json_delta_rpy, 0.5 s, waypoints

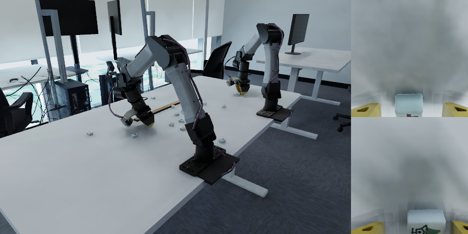R 250 -480 18, 1 -1 -100, 76 -65 1, 44. L 354 240 17, -12 -37 -92, 94 -34 1, 41. Camera -396 932 476, 60 -70 -39, -76 -65 0

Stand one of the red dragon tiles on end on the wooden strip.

{"right": {"position": {"x": 4.7, "y": -2.7, "z": -3.8}, "rotation": {"roll": 0.2, "pitch": 0.3, "yaw": 0.1}}, "left": {"position": {"x": -0.4, "y": 0.0, "z": -1.3}, "rotation": {"roll": 0.0, "pitch": 0.2, "yaw": 0.0}}}
